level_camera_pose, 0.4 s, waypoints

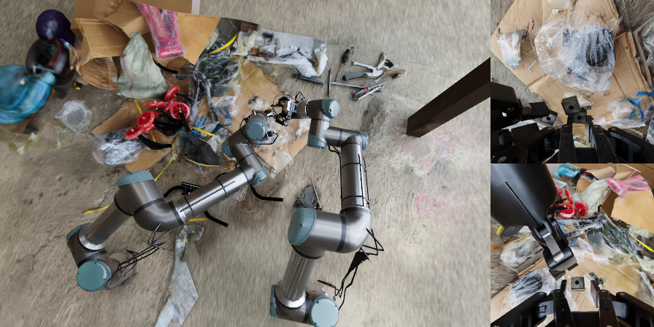R 128 1148 569, -64 70 31, 15 -29 95, 41. L 64 1162 563, 8 80 60, -95 25 -20, 23. Camera 1344, 0 96 27, 100 0 0
R532787392436570531515471595041 L516790391508580560405525480023

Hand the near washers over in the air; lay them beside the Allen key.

R531789393436570531515472595041 L516790391508580560405525480000
